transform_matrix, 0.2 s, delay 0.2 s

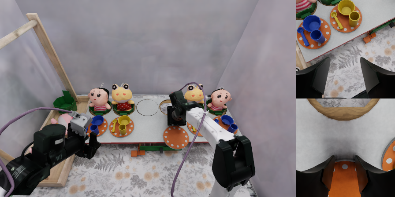R 408 -194 130, 51 0 -86, 0 -100 1, 40. L 233 187 258, 77 -39 -50, -45 -89 1, 64. Camera -68 -24 810, 70 -3 -71, -1 -100 3
right matrix: 0.863 0.002 0.505 0.408 0.005 -1.000 -0.005 -0.194 0.505 0.006 -0.863 0.130; gripper: 0.040
left matrix: 0.451 -0.453 0.769 0.233 -0.223 -0.892 -0.394 0.187 0.864 0.006 -0.503 0.258; gripper: 0.064

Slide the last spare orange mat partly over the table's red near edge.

right matrix: 0.831 0.069 0.552 0.398 0.106 -0.994 -0.035 -0.195 0.546 0.087 -0.833 0.176
left matrix: 0.451 -0.453 0.769 0.233 -0.223 -0.891 -0.394 0.187 0.864 0.006 -0.503 0.257
